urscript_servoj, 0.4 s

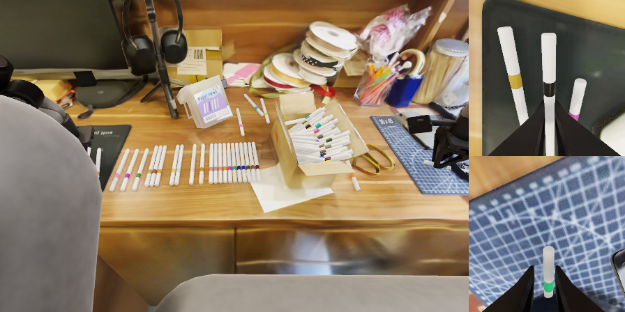R joints -58 75 -61 -89 5 24 -68, 461 -444 21, -1 1 -100, 93 -37 -1, 19. L joints -46 67 -34 -74 -54 -80 -48, 445 431 20, -2 0 -100, -29 96 1, 8. Torso joints 452. Base. Camera 65 59 441, 70 1 -71, 1 -100 0
servoj([-1.0099, 1.3016, -1.0593, -1.5576, 0.0831, 0.4154, -1.1940]) # right
rq_move(202) # right
servoj([-0.7955, 1.1691, -0.5905, -1.2901, -0.9439, -1.3964, -0.8383]) # left
rq_move(232) # left
set_torso([0.452])
set_base([0.000, 0.000, 0.0000])

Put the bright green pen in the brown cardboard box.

servoj([-1.0008, 1.2958, -1.0593, -1.5520, 0.0821, 0.4135, -1.1865]) # right
rq_move(200) # right
servoj([-0.7832, 1.1643, -0.5821, -1.2887, -0.9533, -1.3859, -0.8295]) # left
rq_move(255) # left
set_base([0.000, 0.000, -0.0007])
